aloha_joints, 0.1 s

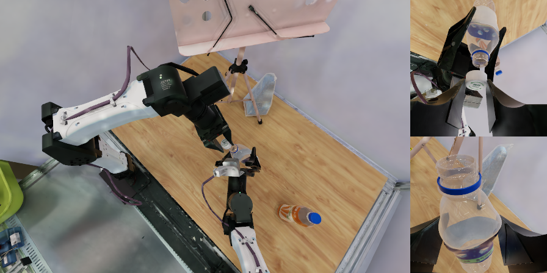R joints 48 100 37 66 11 -29, 353 7 173, 80 60 6, 49 -72 49, 69. L joints -29 94 102 -72 16 -99, 298 56 277, 25 -45 -86, 86 -30 41, 29. Camera 151 -2 750, 24 23 -94, 69 -73 0
[-0.500, 1.634, 1.784, -1.251, 0.282, -1.722, 0.34, 0.839, 1.741, 0.642, 1.161, 0.197, -0.514, 0.80]

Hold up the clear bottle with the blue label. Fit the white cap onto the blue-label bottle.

[-0.504, 1.637, 1.775, -1.239, 0.277, -1.729, 0.00, 0.837, 1.744, 0.642, 1.159, 0.193, -0.507, 0.33]
